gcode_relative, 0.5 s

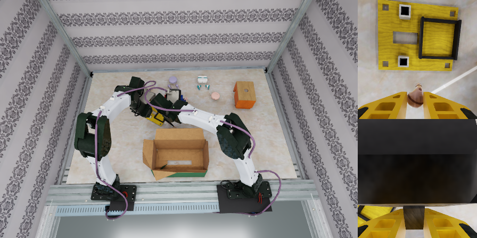R 386 31 127, 69 -5 -72, -5 -100 2, 15. L 376 170 92, 19 -23 -95, -49 -86 12, 15. Camera -151 2 956, 49 0 -87, -2 -100 -1

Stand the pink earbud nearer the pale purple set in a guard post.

T1 G91 G1 X0.0 Y0.0 Z0.4 A0.0 B0.0 C0.0 S0.0
T2 G91 G1 X-0.2 Y-1.1 Z-29.6 A0.0 B-0.7 C-0.3 S12.4
